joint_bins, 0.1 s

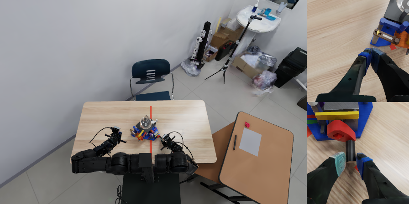R joints 3 30 -38 63 15 15 10, 285 -98 25, 63 54 -55, 67 -74 4, 14. L joints 10 -94 35 120 -77 13 -4, 270 220 208, 72 -27 -64, -35 -94 0, 0. Camera -172 -30 1359, 53 0 -85, -1 -100 -1

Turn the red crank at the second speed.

134 132 126 127 128 139 121 33 128 128 128 128 128 128 128 0
